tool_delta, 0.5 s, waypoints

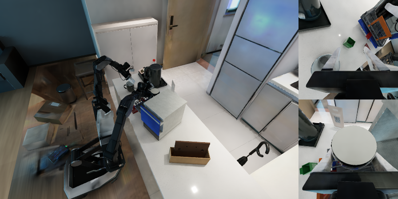R 49 866 941, 76 47 44, 51 0 -86, 93. L -164 892 1164, 71 63 -33, -4 -43 -90, 73. Camera 1055, 0 70 71, 100 0 0

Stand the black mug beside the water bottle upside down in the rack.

R498500501500499500459 L467504562496486568499
